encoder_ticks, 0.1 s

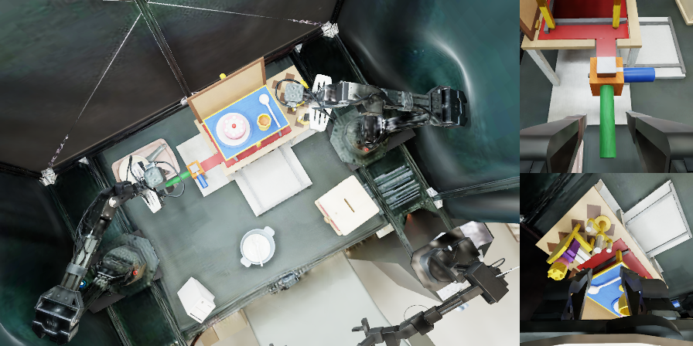R joints -31 -37 20 -4 87 6, 125 -278 320, 24 25 -94, -79 61 -4, 36. L joints 43 -27 37 -36 50 57, 149 171 245, 1 -70 -71, -100 -1 -1, 35. Camera -109 9 1459, 12 -7 -99, -48 -88 0
1694,1630,2271,2002,3034,2120,36,2536,1736,2464,1643,2622,2699,35

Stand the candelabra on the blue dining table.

1653,1620,2295,2039,3025,2079,36,2536,1736,2464,1643,2622,2699,36
